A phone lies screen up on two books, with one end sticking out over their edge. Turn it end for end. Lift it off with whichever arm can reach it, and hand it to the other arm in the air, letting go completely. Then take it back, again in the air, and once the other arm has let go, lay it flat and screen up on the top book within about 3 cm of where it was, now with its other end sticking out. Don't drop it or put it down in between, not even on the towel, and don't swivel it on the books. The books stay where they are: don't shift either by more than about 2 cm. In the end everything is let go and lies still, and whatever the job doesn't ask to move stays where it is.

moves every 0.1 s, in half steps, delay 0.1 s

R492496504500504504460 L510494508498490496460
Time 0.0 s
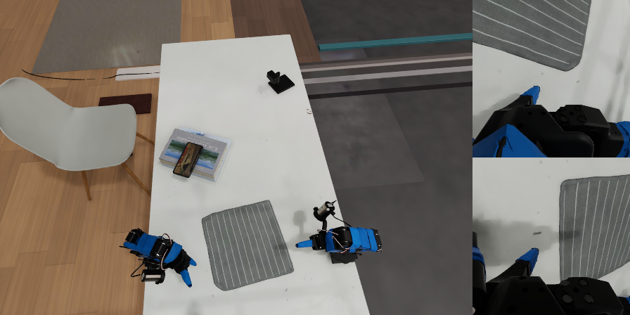C562 R554734291453588499586547520114 L463736272556580477460550577114

R486494507500510506460 L519490517494478494460
R475492515500514510460 L525486525492470492460
R467488521500518514465 L529482531492466490465
R467486525497522516477 L529482535490464488477
R467484527497522518489 L527482537490464488489
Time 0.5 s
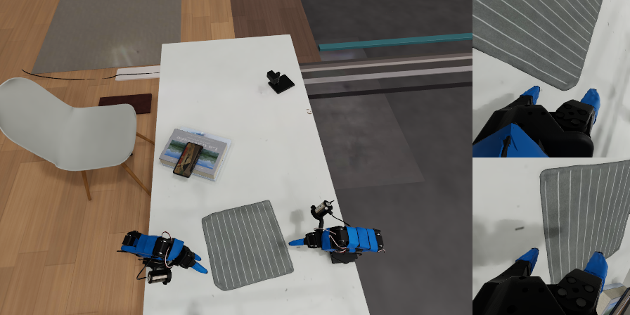C562 R548732293443582502582556515055 L468734278565575486448557564054

R467484529499522516500 L525484541492464488500
R469486531499522516500 L522484543493464486500
R471488533499522516500 L520486545493464486500
R473488535499522516500 L518488545493464486500
R473488537501522516500 L514490549493464486500
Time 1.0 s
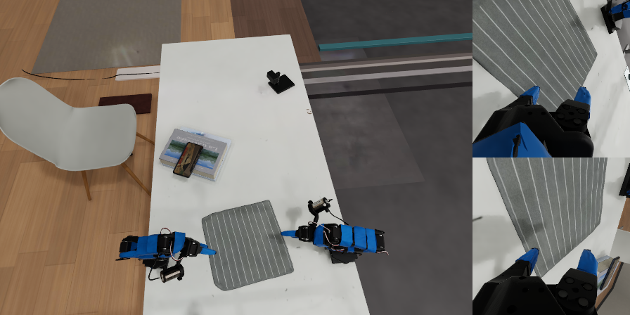C562 R539728299431571511572569503049 L474730288576565505439568541048

R475488539501520516500 L510492550494464488500
R477490541501522516500 L506496552494464488500
R476492543501522516500 L504498552494464488500
R478492543502520514500 L500500554496466488500
R480492545501520516500 L496500556496466488500
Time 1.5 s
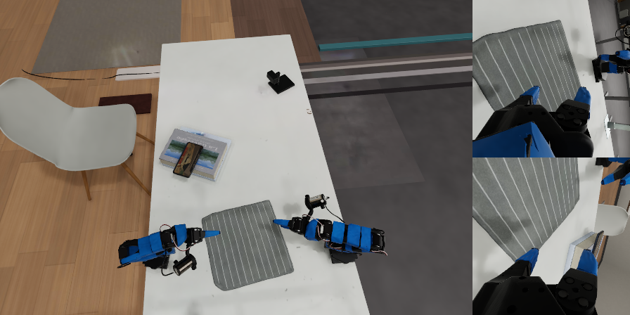C562 R532724308422558523559581495049 L477727302579554527440578517048

R482494547501522516500 L492502556496464488500
R484496547501520516500 L490502556496464486500
R486494550503520516500 L484504557498464486500
R488496552504520514500 L480506557498466486500
R490496554503520516500 L476506555498466486500
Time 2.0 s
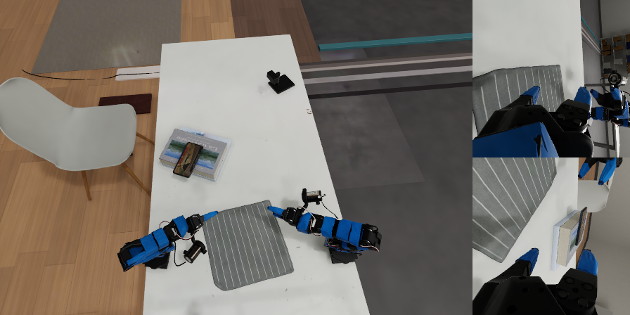C562 R526721318417543536543590491049 L476726317574544551450587499048

R492496554503520516500 L474506555500466486500
R494496554503520516500 L468508555501466484500
R494496556503520516500 L464506555503464484500
R498498556503520516500 L460506553503466484500
R500496558505520516500 L458506553505466484500
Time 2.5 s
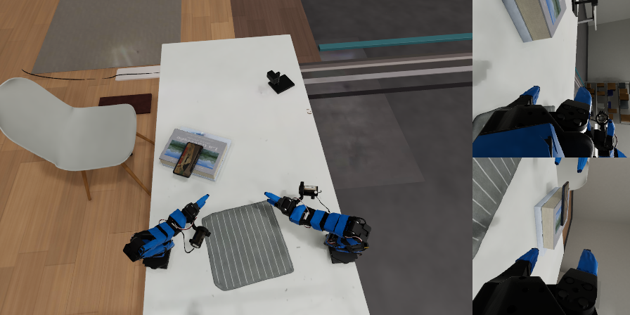C562 R522719329418527550526596491049 L468728332560533573465593486048

R502498558506520514500 L456504550507466484500
R504498560505520516500 L452504550509466482500
R508500560507518516500 L446506548509466482500
R510500556507518514500 L448506542508468486500
R509504538502512508500 L465504525506480492500
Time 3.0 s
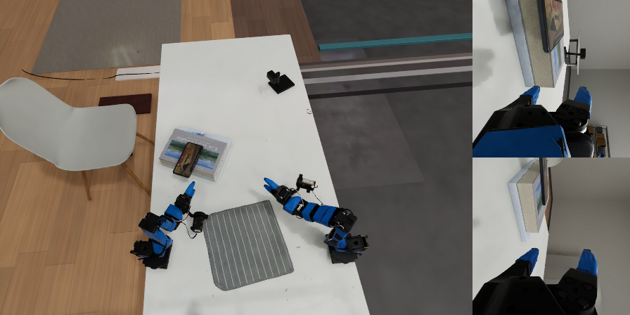C562 R521717342422510562510599496049 L455729344538521590484597484048

R509504530502510506500 L471504519506484492500
R511502530504510506500 L467506519506482492500
R511502528502510506500 L469502519506484492500
R509502524502508504500 L475502515504486494500
R509502522502508504500 L480502513504490496500
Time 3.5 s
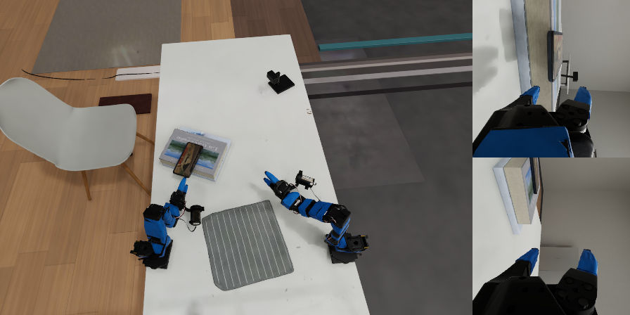C562 R521717348425504566504600498049 L448731349527515595493599486048

R511502520500508504500 L482502511504490496500
R511504518500506502500 L484500509504492496500
R511502518500506502500 L484502507504492496500
R509502518500506504500 L484502507504492496500
R509502518502506504500 L482502507504492496500
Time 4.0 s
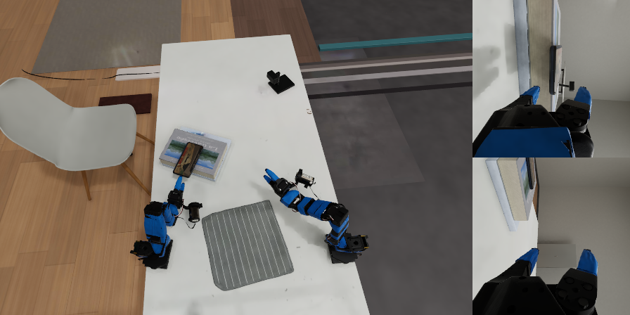C562 R521717350426501568501600500049 L444731351521512597496599488048

R509506514 L488500506504494498500
R510506512 L494500504
R510504510 L496500502
R510502510
R510502510 L496500502
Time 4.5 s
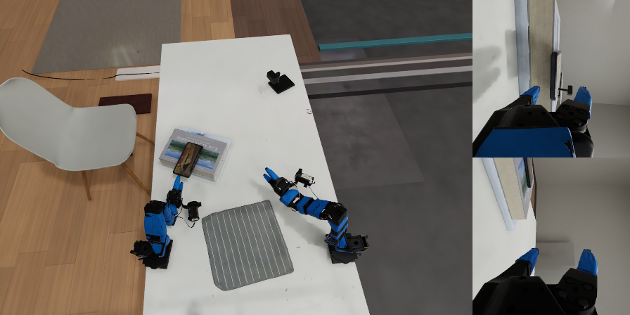C562 R521717351427499568500600501049 L443732352518511598498599489048

R510504510 L496498502
R506502506
R504500504
R502502502
hold
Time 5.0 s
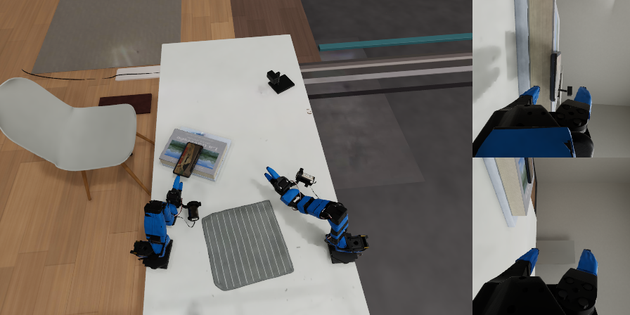C562 R523717352428500569500600500049 L443732352518511598498599490048

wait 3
L502500512506500498500
L503498524514500496500
L503496528514498496500
L503496530512500496500
L501500518
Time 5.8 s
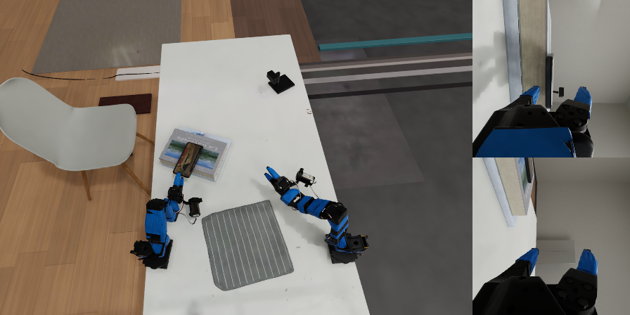C562 R523717352428500570500600500049 L443730357518500598500600500048

L502500514
L503502516
L501500516
L502500510
L504494514
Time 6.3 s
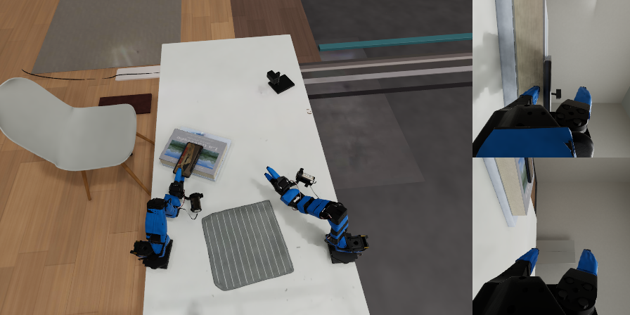C562 R523717352428500570500600500049 L444730360517499598501600501048

L503488522
L503490516
L502498504
hold
hold
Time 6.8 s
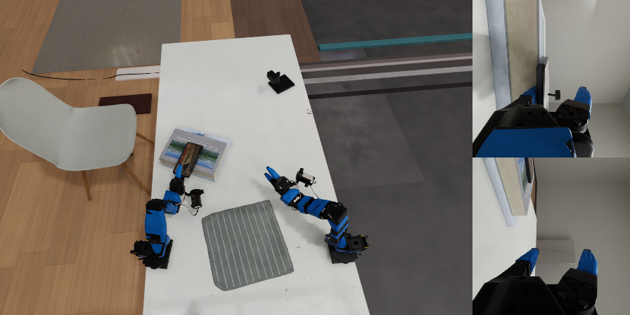C562 R523717352428500570500600500049 L444729363517499598501600501048

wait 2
L500500502500500500460
L500500500500500500460
L500500500500500500465
L500500500500500500484
L500500500500500500492
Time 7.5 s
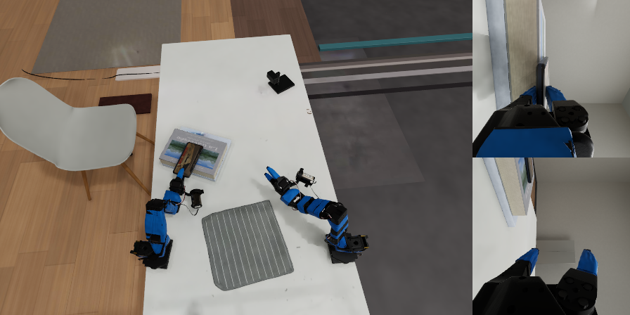C562 R523717352428500570500600500049 L444729363517499598501600501009

L500500500500500500492
L500500500500500500492
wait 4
L502478502
L506458502502502500492
L514454502506504500492
L520452505508506498492
L530452507512510498492
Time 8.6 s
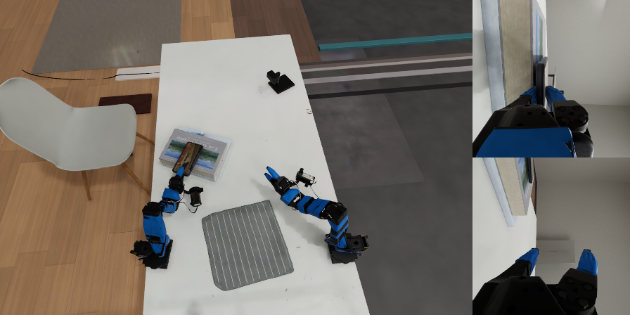C562 R523717352428500570500600500049 L445725364518505598500600495009

L540456509512512498492
L550458512510516496492
L558450514516518497492
L568448512518520495492
L572454511514522494492
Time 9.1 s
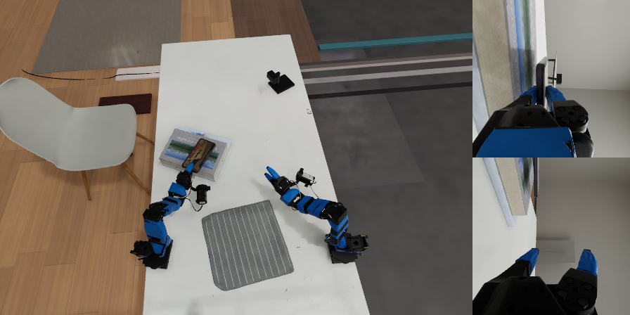C562 R523717352428500570500600500049 L456721366531505595499600495009

L552464506512516496492
L552468502512516496492
L566468500512520496492
L572464499512520494492
L572466495512520494492
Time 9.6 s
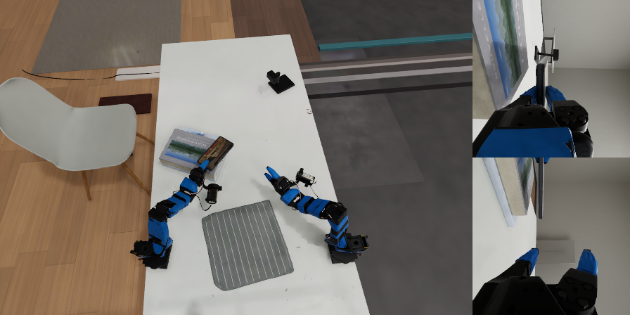C562 R523717352428500570500600500049 L472718366546504589498600496009

L570468492510520494492
L574468489510520494492
L548468492512514492492
L542468491512512492492
L550470488510514492492
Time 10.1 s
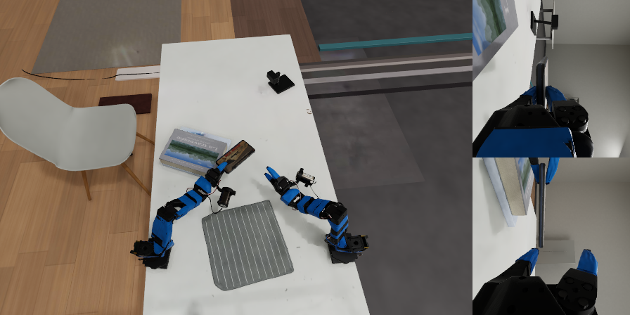C562 R523717352428500570500600500049 L488717363560504580498600496009

L551468486510514492492
L545468486510512492492
L532468493510508492492
L518470497510504492492
L514468496510504492492
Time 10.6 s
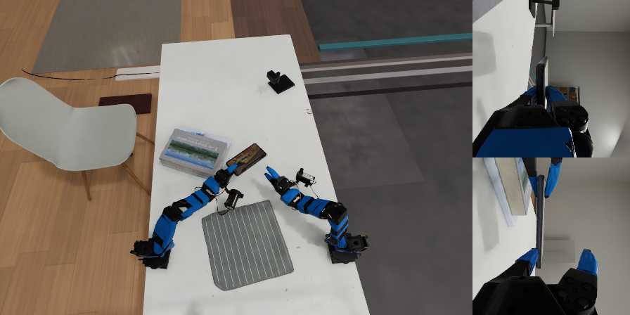C562 R523717352428500570500600500049 L497717361567505574497600496009

L520470493510506492492
L520470491510506492492
L520470493510506492492
L518468495510504492492
L518468493510504492492
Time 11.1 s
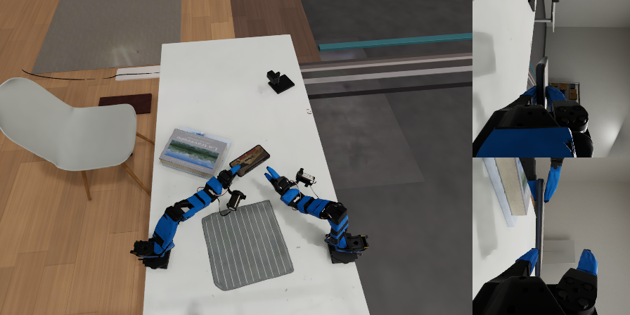C562 R523717352428500570500600500049 L500717360569505572497600496009

L516470495510504492492
L510470496510502492492
L504470498510502492492
L504468498510502492492
L506470498510502492492
L506468498510502490492
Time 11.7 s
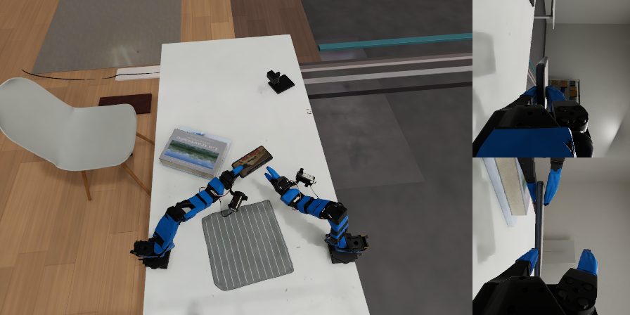C562 R523717352428500570500600500049 L502717359570504571497600496009

L504472498508500492492
L502484498506500496492
L500486500
L500488500
L500492500
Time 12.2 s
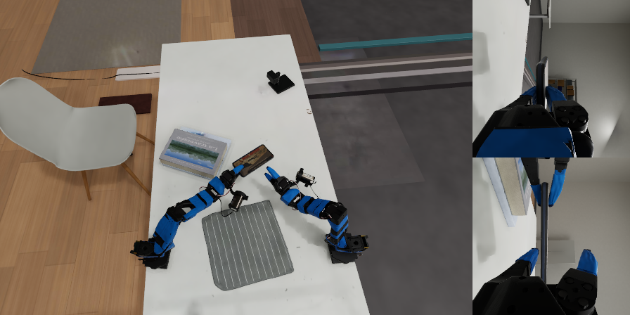C562 R523717352428500570500600500049 L503715359571502571499600498009

L500494500
L500496500
hold
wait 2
R488502514
R475504527498500500500
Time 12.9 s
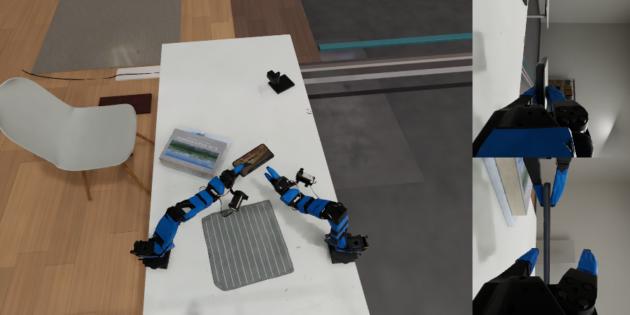C562 R522717353428499570499600501049 L503715359571500571500600499009

R473504531
R477504529496502498500
R485504517
R487502516
R485502517
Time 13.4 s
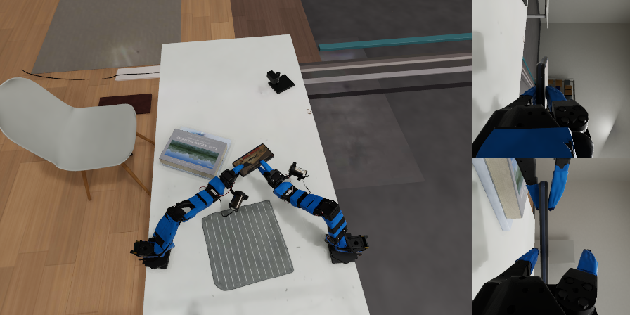C562 R516717359429499570499600500049 L503715359571500571500600499009

R487500516
R492502510
R490496512
R483488517
R490490512
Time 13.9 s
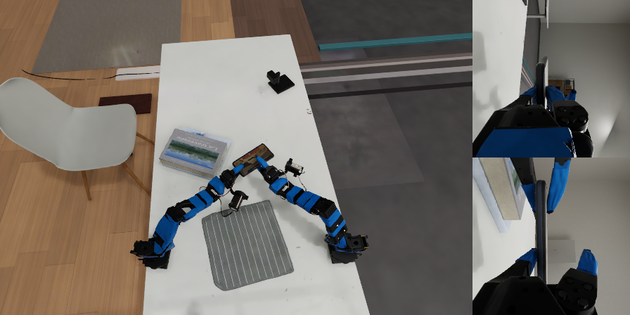C562 R513716363429500570499600500049 L503714359571500571500600500009

R498498504
hold
hold
hold
R500500500498500498460
R500500500498500498460
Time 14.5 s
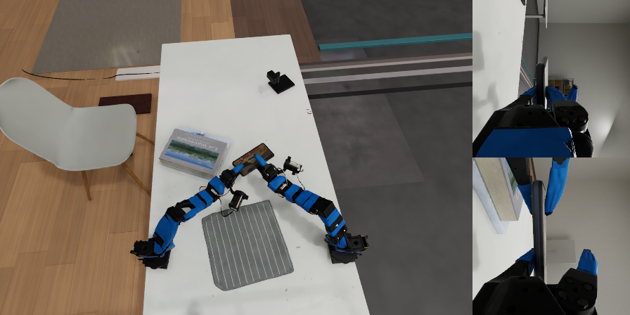C562 R512715364429500570499600499043 L503714359571500571501600500009

R500500500500500500465
R500500500500500500484
R500500500500500500492
R500500500500500500492
R500500500500500500492
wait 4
R500494500 L500506498498500500540
R500490500 L500512498498500500540
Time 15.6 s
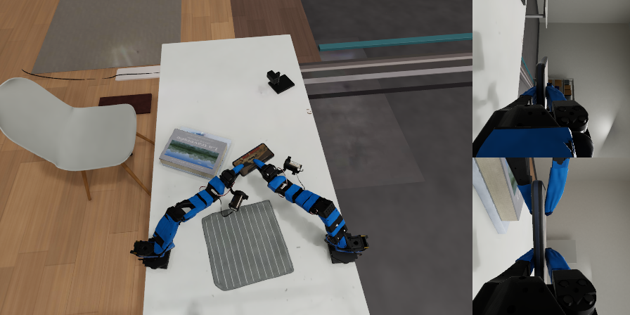C562 R512715364429500570499600499009 L503714359571499571501600500013

R500486498 L488516488498500500531
R500484498 L477524477498500502511
R500488498 L463524463494500506500
R498488498 L454520452492500506500
R498488498504498498492 L454520452492500508500
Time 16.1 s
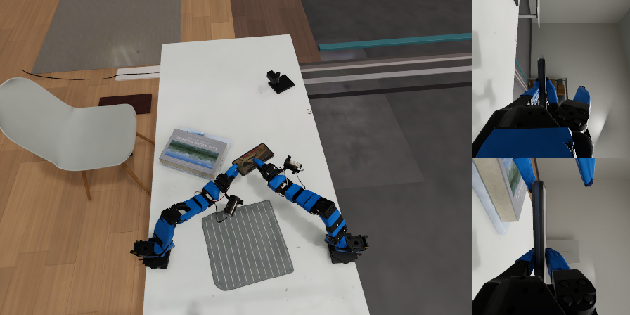C562 R512714363429503570501600496009 L497711353571491570506600506047

R492486488506496496492 L460530451489502516500
R485474477512492494492 L464540449487504522500
R475470461516486489492 L476528443493508528500
R466462449518482487492 L484530439495510536500
R458462434521476485492 L490530440495514542500
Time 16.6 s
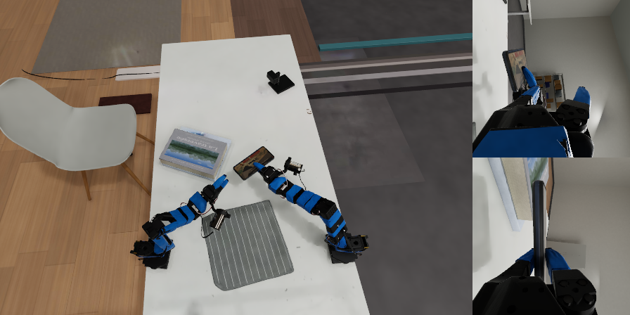C562 R511718361428513568515599496009 L488705340573490567503599512047

R459466426523474483492 L492532442494514546500
R463468427521474483492 L496530444496516544500
R465466427523474483492 L498530448498518544500
R469466427525472485492 L498530454501518542500
R471468427525472485492 L498530454503518542500
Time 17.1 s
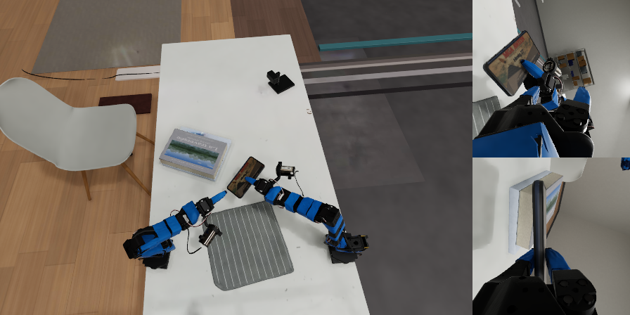C562 R504717345419523553536592515009 L488702325582505556479595522047

R475470427525472485492 L498530456503518542500
R477470427522472487492 L497526458505520540500
R481470427524472487492 L497522460507520540500
R482470429524470489492 L497520462507520538500
R486470429524470491492 L497518462507520538500
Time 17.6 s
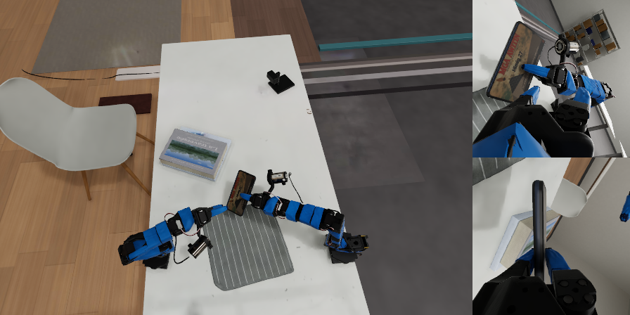C562 R499716329414534538549578539009 L487701314587522544460584538047

R488472430524470491492 L497518464509522538500
R490472430524470491492 L495514466511522534500
R492472430524468493492 L495514466511522534500
R494472430524468493492 L495512466511522534500
R498474432522468493492 L495512468511524536500
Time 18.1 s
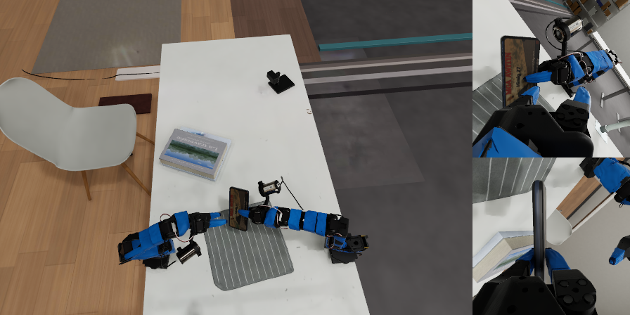C562 R498716314413544523548560564009 L486697304589534531455567558047

R500472432522468495492 L493512470513524536500
R500472434524468497492 L493512470513524534500
R502472434524466499492 L495512470513524534500
R504472436522466499492 L495512470513526534500
R506472438522466499492 L497516472513526534500
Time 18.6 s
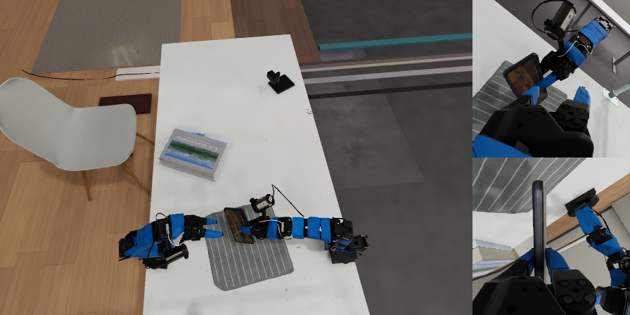C562 R500716299416554509535540585009 L484692296588544518460548578047

R508472438522466501492 L497518474515526535500
R508466438522466505492 L499522474515526533500
R508464440522466505492 L501524474513526532500
R503466462512478508492 L500528486507514528500
R503464466510480510492 L504528488507512526500
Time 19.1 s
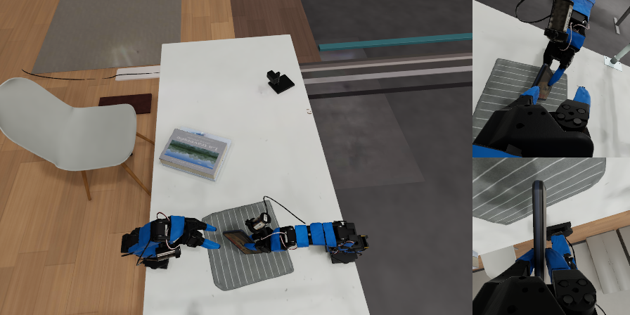C562 R503717287422563497514522597009 L483690289584554507472531591047

R505466464514478508492 L507532484509518528500
R503466464512478510492 L506532486507514526500
R501466470508484512492 L508534488507514526500
R501466476506486512492 L510534486507514526500
R501466476506488512492 L510532488507512526500
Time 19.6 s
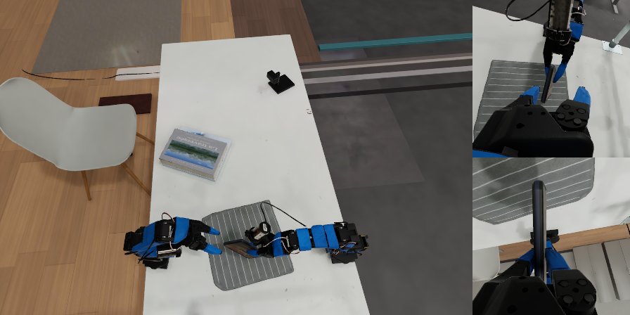C562 R505717282425566493502513599009 L485691286580560502482521596047

R499468478504488512492 L508534490507510524500
R497468484502492514492 L506534492505508524500
R496468486502492514492 L508534492505508524500
R496468486502492514492 L508536492505508524500
R496470486500494514492 L504534494503506522500
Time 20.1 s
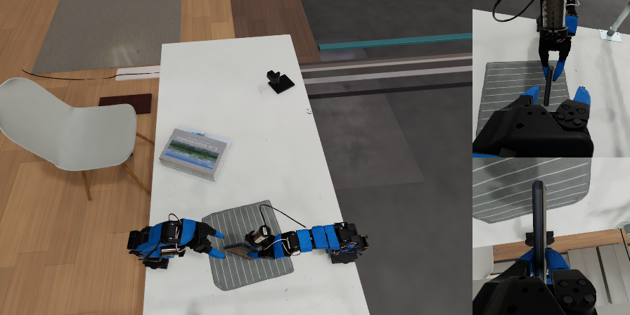C562 R506717281426567491498511599009 L488692284577564499489515598047

R496468488500494514492 L498530498501502520500
R496468488500494514492 L498530500501502518500
R496476492500496510492 L498530500501502518500
R498490496 L498530498499500518500
R500494498 L498530498499500518500
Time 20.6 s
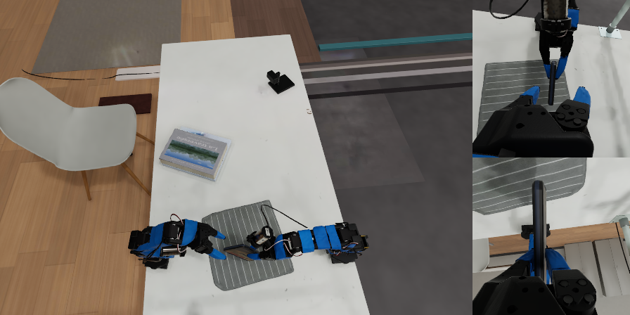C562 R505713280423563490496511599009 L488692284576565498490514599047

R500496498 L496524500499500516500
L498514500500500510500
L500508500
L500504500
hold
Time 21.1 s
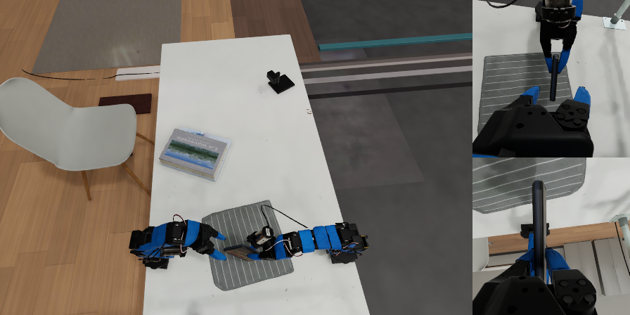C562 R505713279423563490495511599009 L488695284572570498490513599047

hold
hold
hold
L510510498500502506500
L520518497502502512500
L524518495502504510500
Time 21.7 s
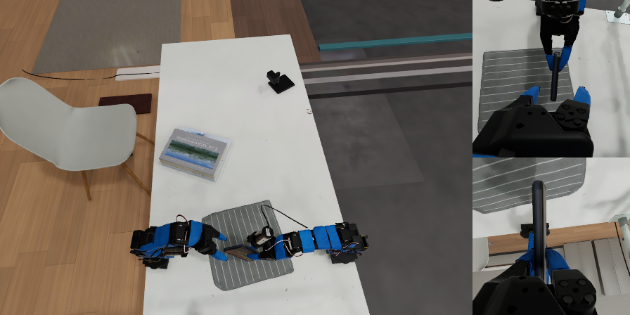C562 R505713279423563490495511599009 L489697283567574498489513599047

L524516493502504506500
L514506494
L512504494
L516506493500504496500
L518510493
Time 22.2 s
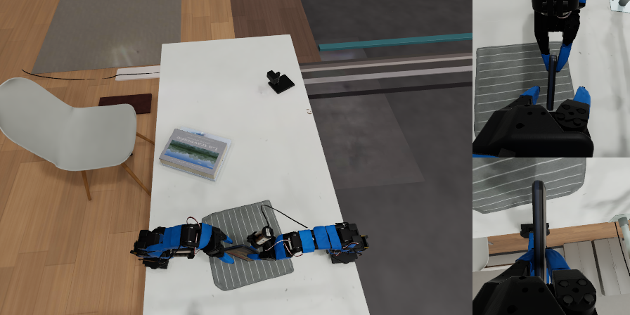C562 R505713279423563490495511599009 L493701282563578497490512599047

L510506496
L508504494500502498500
L510508492500504498500
L512508492
L510508492500504498500
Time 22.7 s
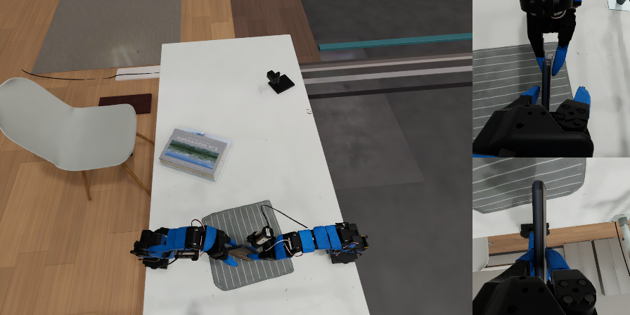C562 R505713279423563490495511599009 L496703280562578495492512599047

L510506492
L506504496
hold
hold
L504496498
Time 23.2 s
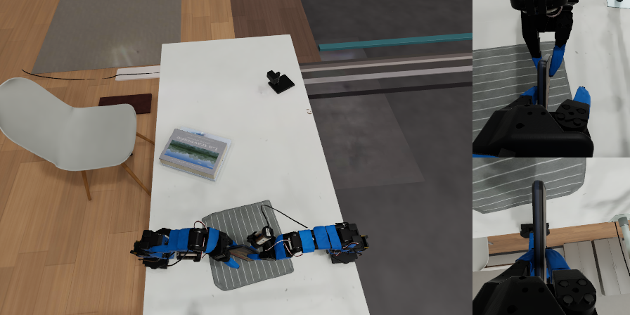C562 R505713279423563490495511599009 L497705280562578495494512599047

L502498498
hold
L502498500500500498460
L502498500500500498460
L500498500500500500466
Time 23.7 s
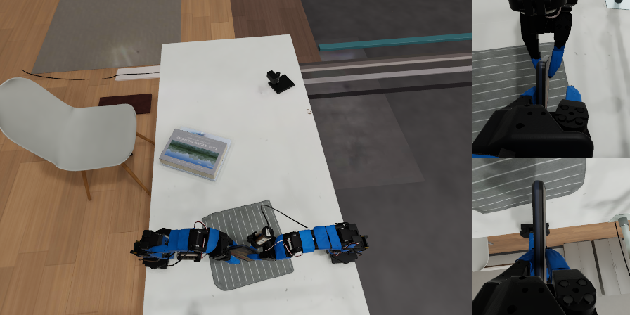C562 R505713279423563490495511599009 L497705279563578494494512599025

L500498500500500500485
L500500500500500500492
L500500500500500500492
L500500500500500500492
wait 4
R500500502500500500540
R502500506500502500540
R520494513500504498531
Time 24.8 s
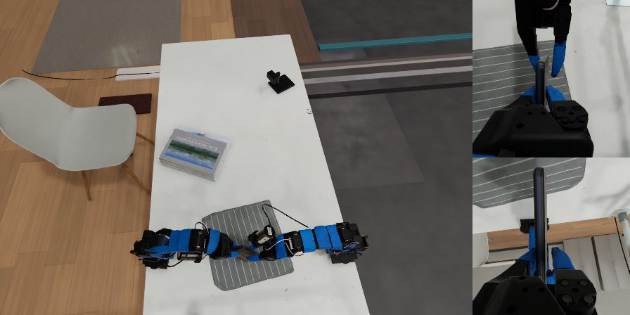C562 R505710280420559489495511599027 L497707279560580494495512599009

R535502521500506490512 L502488502500500494492
R549492524500506488500 L502490504500498494492
R557496520501506484500 L502490508498496494492
R545500518500506486500 L502492506498496496492
R537518515501504484500 L503496524494484490492
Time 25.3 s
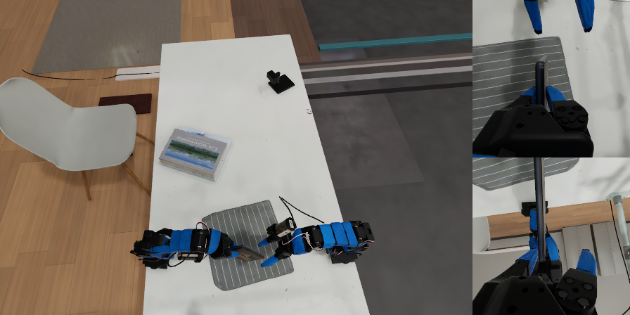C562 R515698281416553489495511599048 L497707279559580494494511599009

R538530513503504482500 L507498542491472486492
R540534509503502484500 L506498552487464486492
R538536507501502484500 L504498548487464484492
R534536505501500484500 L502498550489464482492
R534536501503498484500 L500498552489466482492
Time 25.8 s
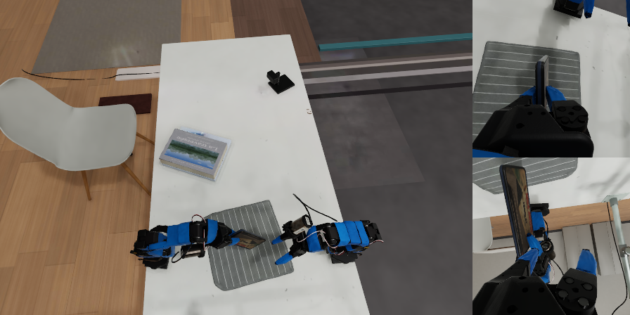C562 R524697282416553489495511599048 L498708290567574505470521593009

R528536501503498482500 L496500552489466482492
R524534499501498484500 L496498554489466482492
R518534499501498484500 L494498552489466482492
R510534498503500482500 L490496552491466480492
R506534500503500482500 L488496552491466478492
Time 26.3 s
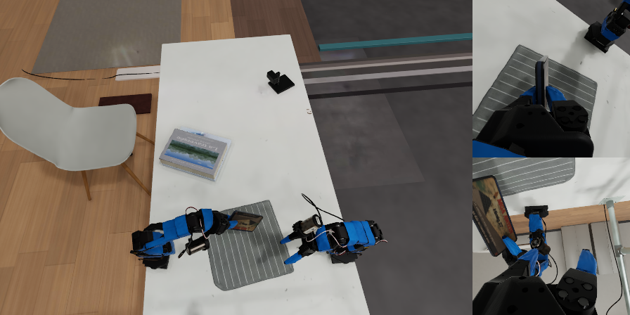C562 R530698283416552489494511599048 L497710304571567521446535576009

R504532500503500484500 L488496552491466476492
R502532502501500484500 L484498551493468478492
R502532500501500484500 L482496551493468478492
R502530500501500484500 L480496551493466476492
R502520502500500488500 L480494549495468474492
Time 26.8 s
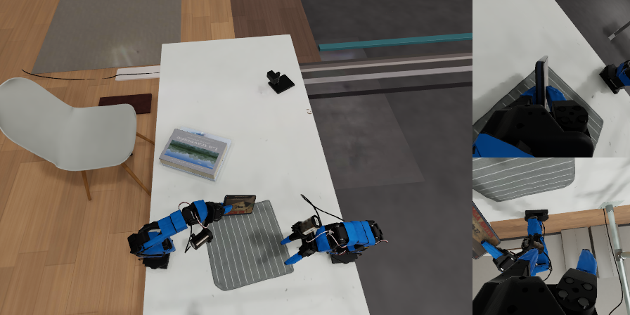C562 R530700283417555489494511599048 L493711318572557538432550553009

R502516500500500492500 L476496549495468474492
R500508500 L474496547495468474492
L472494547497468472492
L472494547497470470492
L470494545499470472492
